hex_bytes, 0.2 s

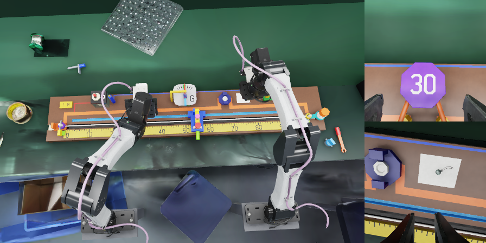R 252 970 377, -11 99 4, 98 10 17, 18. L -159 986 364, -4 71 71, 100 1 5, 68. Camera 1084, 0 96 27, 100 0 0

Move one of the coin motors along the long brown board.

8BE82B85F7977EB893CF18008008008008008003C9
